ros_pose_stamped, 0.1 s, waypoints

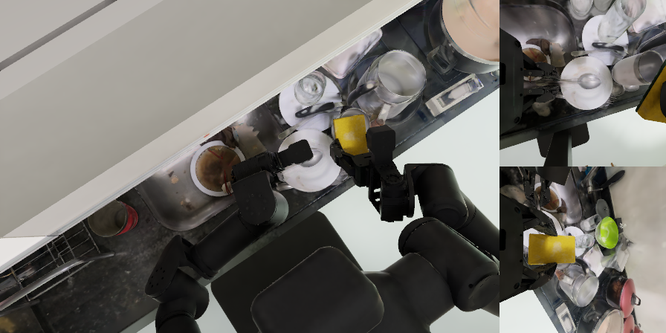R 269 -320 345, 61 -26 -75, -39 -92 0, 65. L 309 -140 212, -6 -29 -96, -98 20 0, 12. Camera 221 7 1348, 12 -8 -99, -55 -84 0
right_pose: {position: {x: 0.2691, y: -0.3200, z: 0.3448}, orientation: {x: 0.916, y: -0.184, z: 0.348, w: 0.071}}
right_gripper: {position: 0.0651}
left_pose: {position: {x: 0.3085, y: -0.1403, z: 0.2125}, orientation: {x: 0.623, y: -0.768, z: 0.096, w: 0.115}}
left_gripper: {position: 0.0117}

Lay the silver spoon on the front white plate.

right_pose: {position: {x: 0.2701, y: -0.3213, z: 0.3443}, orientation: {x: 0.916, y: -0.185, z: 0.349, w: 0.072}}
right_gripper: {position: 0.0549}
left_pose: {position: {x: 0.3081, y: -0.1420, z: 0.2023}, orientation: {x: 0.625, y: -0.765, z: 0.100, w: 0.115}}
left_gripper: {position: 0.0000}
